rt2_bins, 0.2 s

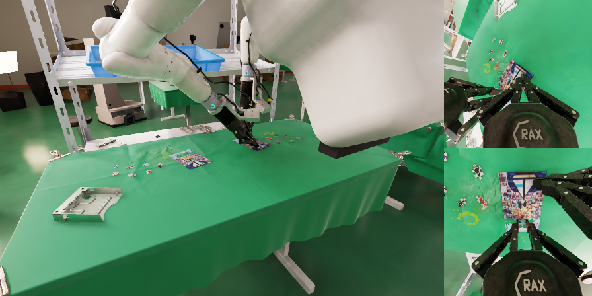R 442 -157 19, 0 0 -100, -21 98 0, 17. L 349 -145 15, -2 -71 -71, -69 52 -50, 0. Camera -345 385 381, 81 -43 -40, -47 -88 0

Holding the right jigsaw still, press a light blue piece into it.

0 128 128 127 128 128 128 245 128 128 128 128 128 128 255
